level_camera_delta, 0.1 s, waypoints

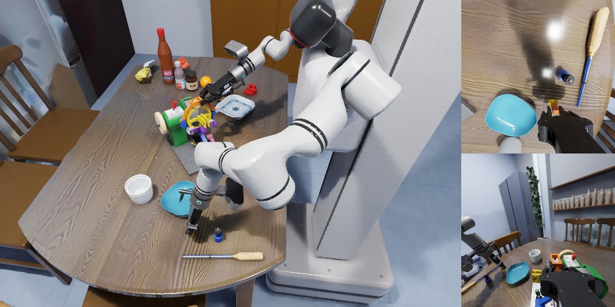R -107 580 837, -78 34 -53, -52 12 85, 24. L -132 767 455, -31 95 0, 0 0 -100, 26. Camera 807, -1 71 70, 100 1 0

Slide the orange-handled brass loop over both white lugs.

R500500500500500500476 L500500500500500500474
